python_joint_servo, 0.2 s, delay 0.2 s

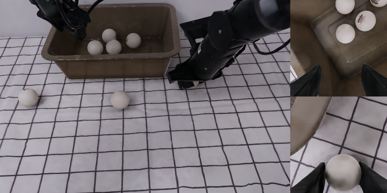R joints 21 118 -68 -1 17 1, 430 -122 20, 41 16 -90, 38 -93 1, 39. L joints -18 125 -107 -2 54 16, 503 141 114, 34 -9 -94, -52 -85 -10, 50. Camera -16 -33 443, 69 2 -73, 0 -100 -3
right.servo_j([0.371, 2.064, -1.194, -0.020, 0.299, 0.013])
right.gripper.move(0.039)
left.servo_j([-0.307, 2.182, -1.867, -0.040, 0.944, 0.285])
left.gripper.move(0.050)

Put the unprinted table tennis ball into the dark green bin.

right.servo_j([0.365, 2.010, -1.188, 0.023, 0.337, -0.007])
right.gripper.move(0.034)
left.servo_j([-0.274, 2.019, -1.617, -0.034, 0.877, 0.131])
